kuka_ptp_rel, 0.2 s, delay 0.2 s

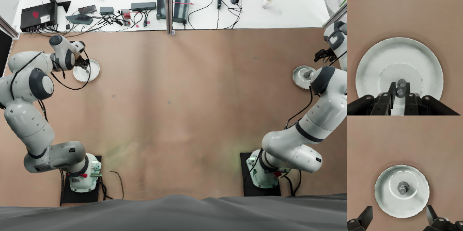R joints -29 34 -7 -85 5 119 -39, 581 -931 185, 0 0 -100, 1 -100 0, 87. L joints 12 29 -6 -115 5 154 2, 648 593 74, 17 0 -99, 1 -100 0, 18. Camera -143 -3 1309, 33 0 -95, -2 -100 -1

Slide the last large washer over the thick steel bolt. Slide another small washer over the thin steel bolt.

L: PTP_REL {A1 -0.18, A2 0.91, A3 0.18, A4 0.16, A5 0.10, A6 0.78, A7 -0.10}
L: GRIP(0.0)
